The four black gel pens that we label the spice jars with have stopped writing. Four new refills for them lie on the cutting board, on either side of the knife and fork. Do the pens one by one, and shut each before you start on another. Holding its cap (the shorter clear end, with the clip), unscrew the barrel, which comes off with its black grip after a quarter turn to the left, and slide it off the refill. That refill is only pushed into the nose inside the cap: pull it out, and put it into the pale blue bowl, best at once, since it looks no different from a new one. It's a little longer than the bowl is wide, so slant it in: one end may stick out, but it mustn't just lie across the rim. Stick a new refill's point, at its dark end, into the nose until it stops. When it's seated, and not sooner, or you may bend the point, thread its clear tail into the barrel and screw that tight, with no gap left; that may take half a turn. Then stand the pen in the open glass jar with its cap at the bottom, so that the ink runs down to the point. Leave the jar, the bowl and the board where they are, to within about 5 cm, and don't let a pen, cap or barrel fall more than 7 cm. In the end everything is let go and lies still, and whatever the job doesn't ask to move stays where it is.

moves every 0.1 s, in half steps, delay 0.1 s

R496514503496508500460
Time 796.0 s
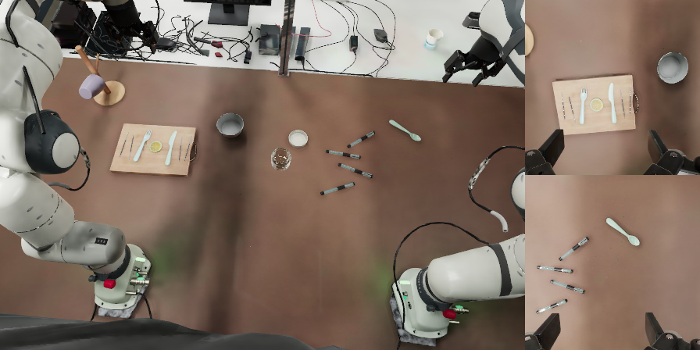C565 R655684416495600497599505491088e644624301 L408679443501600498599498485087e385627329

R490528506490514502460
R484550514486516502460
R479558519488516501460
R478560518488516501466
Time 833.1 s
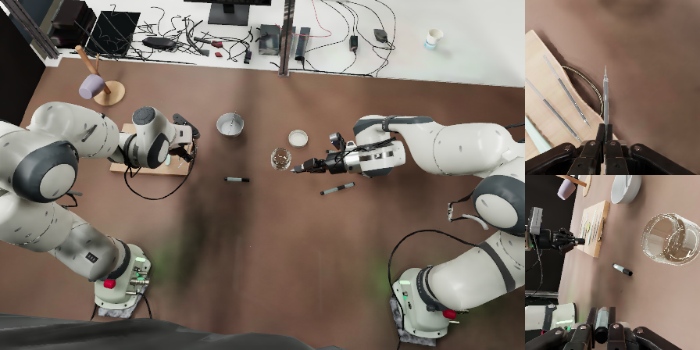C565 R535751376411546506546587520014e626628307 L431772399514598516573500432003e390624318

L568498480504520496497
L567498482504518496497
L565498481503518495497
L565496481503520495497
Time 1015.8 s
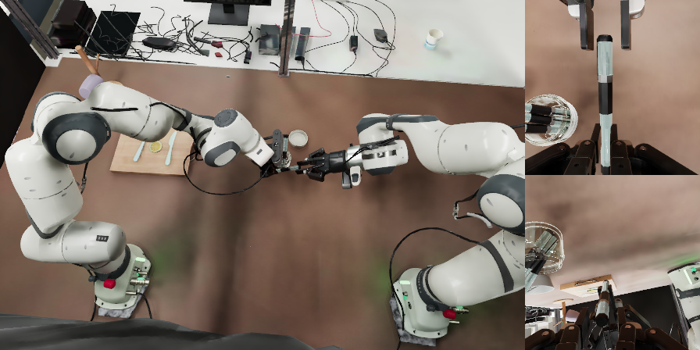C565 R537749376411545506484482403032e629627306 L517761379544590498490502401012e398639346

R556474495 L508484520524524519490
R555474494 L506484523522524518490
R555474494 L501492525522524518490
R555474494 L502492523524524519490
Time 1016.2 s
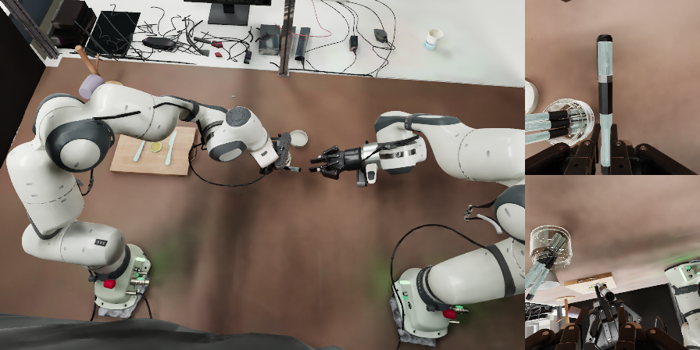C565 R548743376411545506484482403032e633624298 L517758383533594506470516406012e402638342

R557474493 L507488521526522520490
R557472493 L505486521526522520490
R552474495 L504488524526520520490
R546478494 L503490526526520520490
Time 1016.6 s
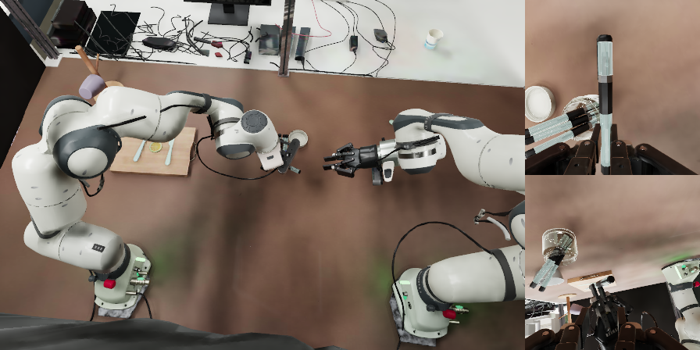C565 R558738375411545506484482403032e636622291 L518756386523596516453526415012e406637340

R525490495 L504488524526518520490
R508498497 L504486522526518520490
L506486523528518521490
R500504500 L506488523528518521490
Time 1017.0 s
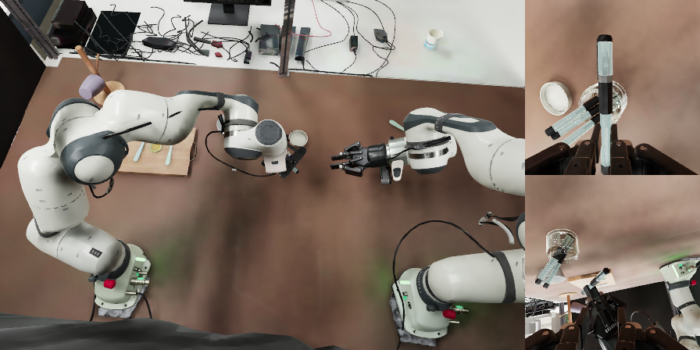C565 R564734374411545506484482403032e638621287 L519753392512593534435533431012e411638337

R502504501 L507490521529516519490
R502504501 L506490523529516519490
L505488525530516520490
L506486523530514520490
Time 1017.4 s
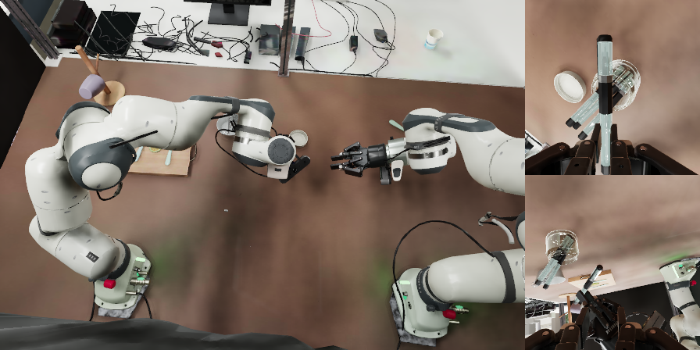C565 R564735374411545506484482403032e638621287 L520751397504585552422535449012e415639335

L507486521531514518490
L507488521530514517490
L506488523530514517490
L506488523531514518490
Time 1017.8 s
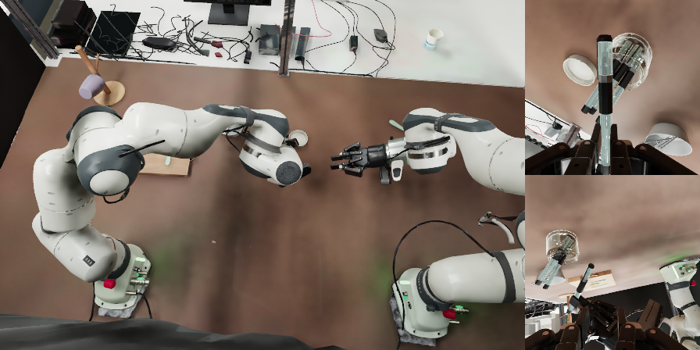C565 R564735374411545506484482403032e638621287 L521748401500572569412533466012e420641333

L507486521531516518490
L508486520531516518490
L506486523529516519490
L504488522529516519490
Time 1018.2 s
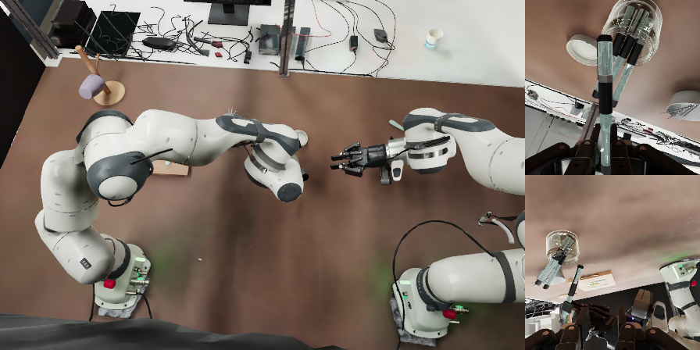C565 R564735374411545506484482403032e638621287 L523746406501555584405526484012e424643332

L505488521529516519490
L505488521528516521490
L506502519521512517490
L508514520514508512490
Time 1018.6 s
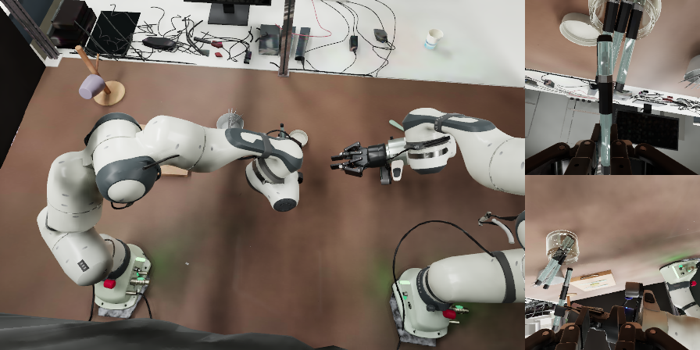C565 R564735374411545506484482403032e638621287 L524744410505538593401514500012e428646332

L507526513507504504490
L505532503
L504532496
L504530496
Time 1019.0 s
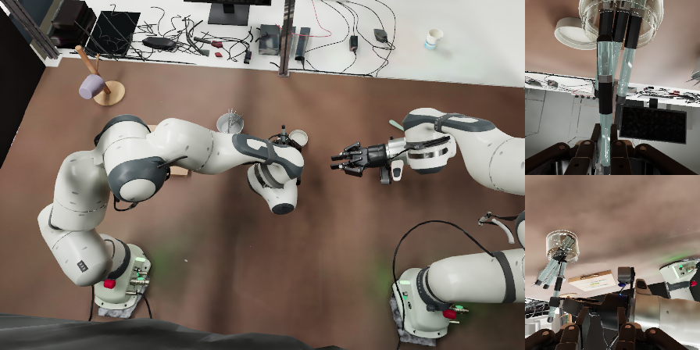C565 R564735374411545506484482403032e638621287 L525750412506534594401511503012e431650333

L507528495e521518495
L508528493e521518495
L511526492
L507526495
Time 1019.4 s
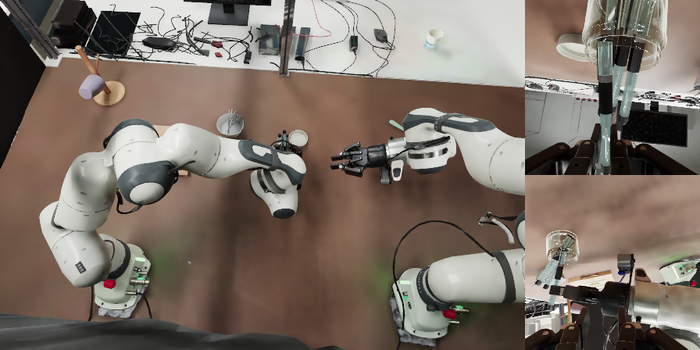C565 R564735374411545506484482403032e638621287 L527756410507533594401511503012e434653333

L502514501
L500512500
L499512502
L499516502
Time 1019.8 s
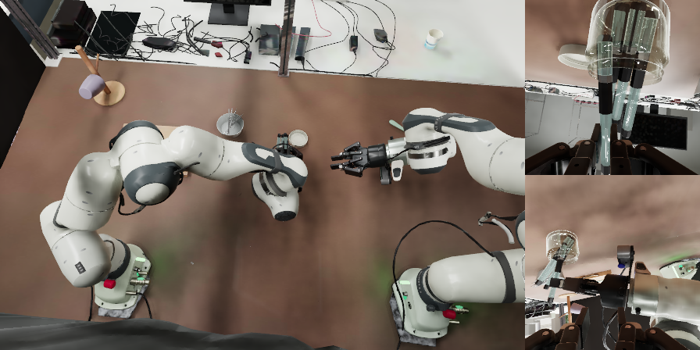C565 R564735374411545506484482403032e638621287 L528760410507534594401511503012e436656334

L498510504
L499506502
L499508502
L499514502
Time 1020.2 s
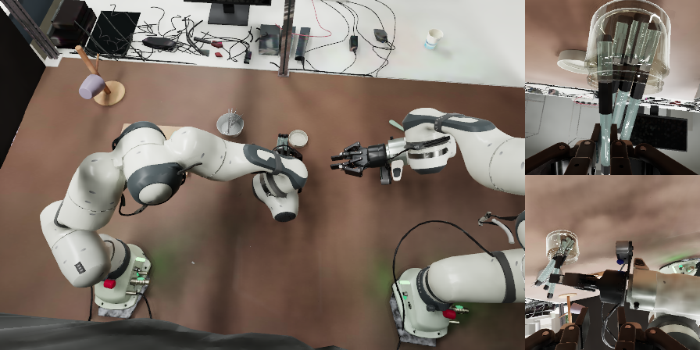C565 R564735374411545506484482403032e638621287 L528762410507533594401511503012e437658334

L497514501
L497506501
hold
hold
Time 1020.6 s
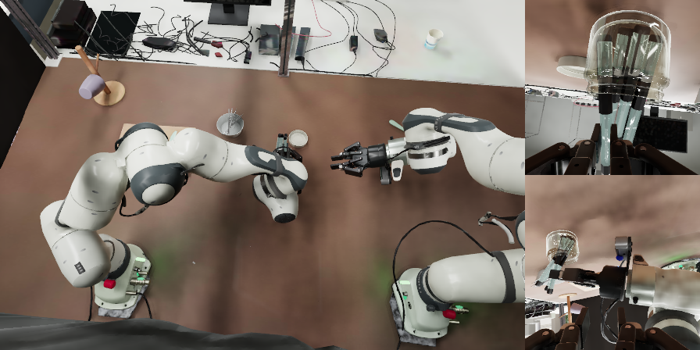C565 R564735374411545506484482403032e638621287 L528764410507533594401511503012e438659335

hold
hold
hold
hold
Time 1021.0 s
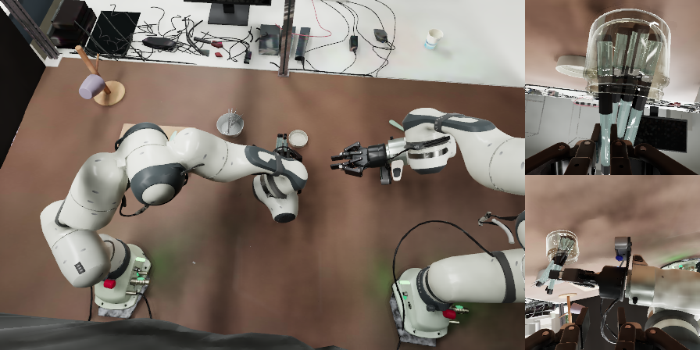C565 R564735374411545506484482403032e638621287 L528764410506533594401511503012e438659335

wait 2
L500500500499500502515
L500500500499500502515
L500500500500500500515
L502500501500500500506
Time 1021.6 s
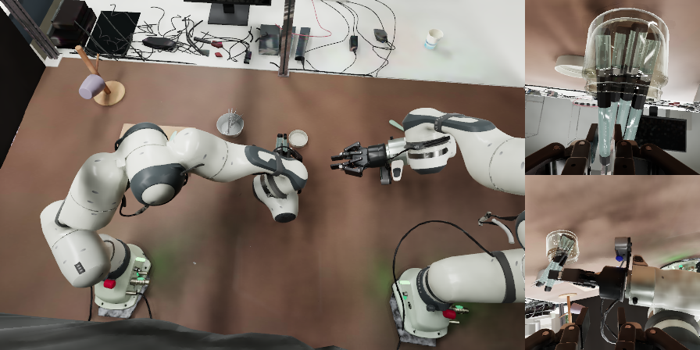C565 R564735374411545506484482403032e638621287 L527764410506533594401510503024e438659334

L499492479
L499482457
L495460442
L495446444
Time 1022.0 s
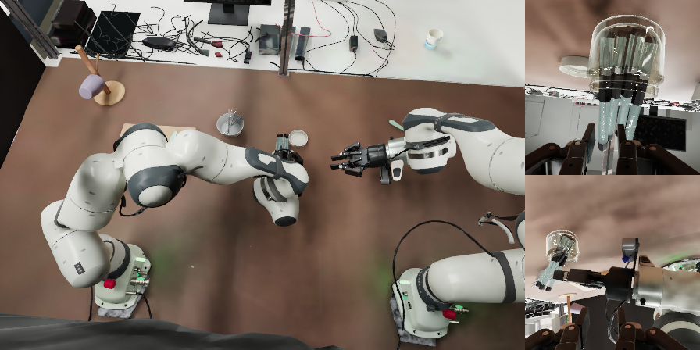C565 R564735374411545506484482403032e638621287 L528761405506533594401510503027e437656332

L492438458
L493436465
L493432470
L494430472
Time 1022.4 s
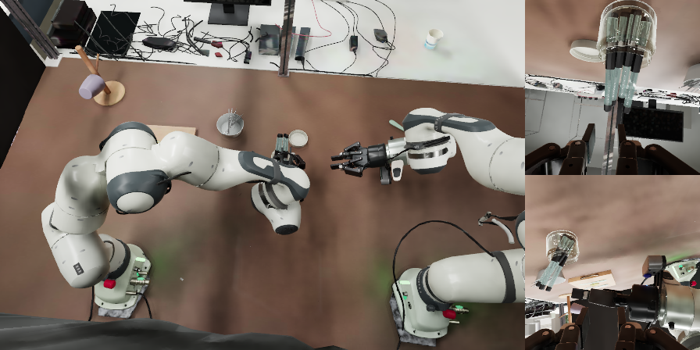C565 R564735374411545506484482403032e638621287 L527748396506533594401510503027e433648327

L494438477
L496448480
L496476489
L496496498
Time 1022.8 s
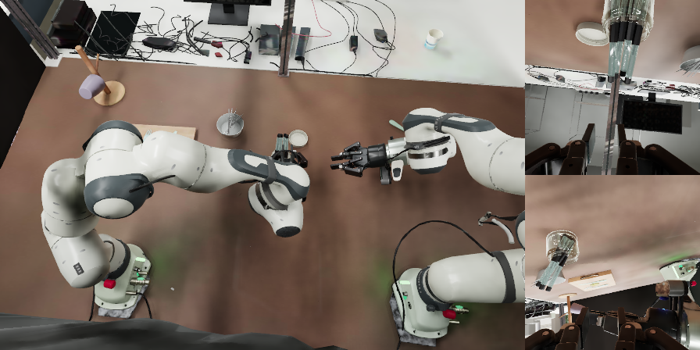C565 R564735374411545506484482403032e638621287 L527736391506533594401510503027e428641323

L496508503
hold
hold
hold
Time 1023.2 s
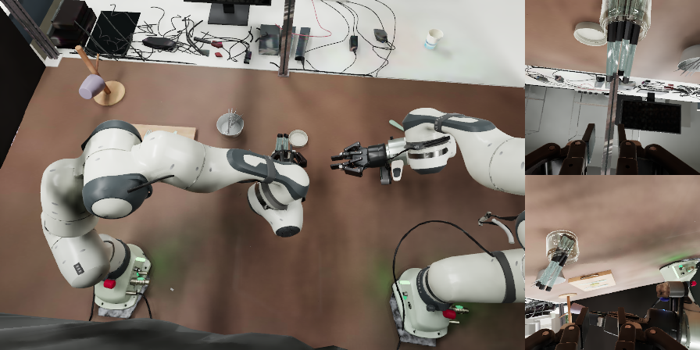C565 R564735374411545506484482403032e638621287 L526736391506534594401510502027e427641322

hold
hold
hold
hold
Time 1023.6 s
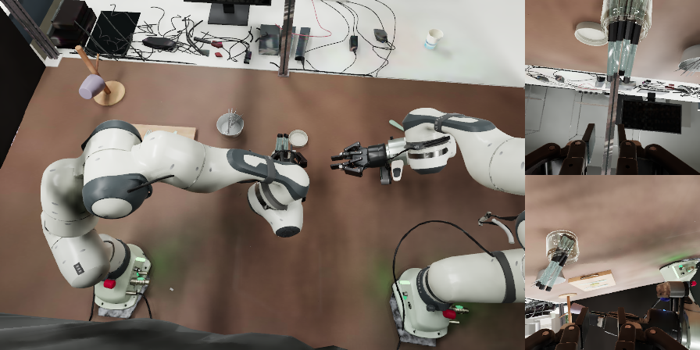C565 R564735374411545506484482403032e638621287 L526736391506533594401510503027e427641322

hold
hold
hold
hold
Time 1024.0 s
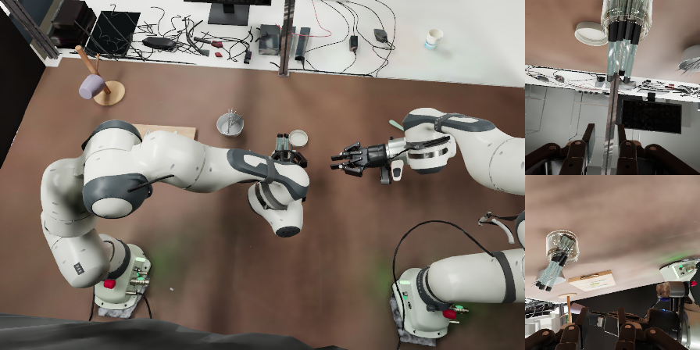C565 R564735374411545506484482403032e638621287 L526736391506533594401510503027e427641323

hold
hold
hold
hold
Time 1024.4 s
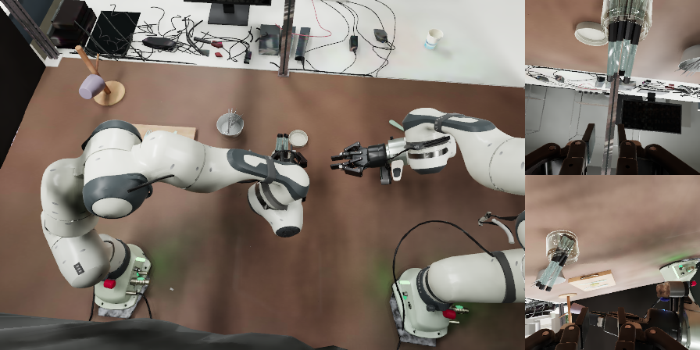C565 R564735374411545506484482403032e638621287 L526736391506533594401510503027e427641323

done
